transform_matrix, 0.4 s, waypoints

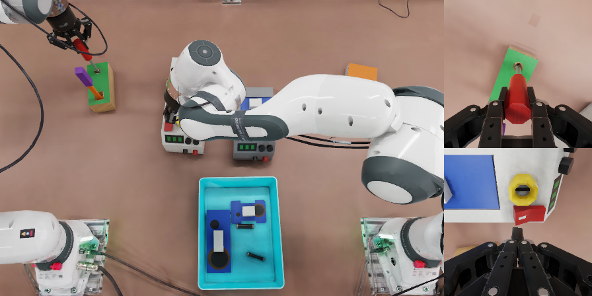R 379 207 173, 4 41 -91, -100 8 0, 0. L 603 492 199, -2 -1 -100, 53 -85 -1, 27. Camera -38 27 1054, 32 1 -95, -1 -100 -1
right matrix: -0.077 -0.996 0.036 0.379 -0.910 0.085 0.405 0.207 -0.407 -0.001 -0.913 0.173; gripper: 0.000
left matrix: 0.850 0.527 -0.024 0.603 0.527 -0.850 -0.006 0.492 -0.024 -0.007 -1.000 0.199; gripper: 0.027

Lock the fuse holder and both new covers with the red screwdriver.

right matrix: -0.078 -0.996 0.036 0.379 -0.910 0.085 0.406 0.207 -0.407 -0.001 -0.913 0.173
left matrix: 0.850 0.527 -0.007 0.602 0.527 -0.850 -0.006 0.493 -0.009 0.002 -1.000 0.194; gripper: 0.000
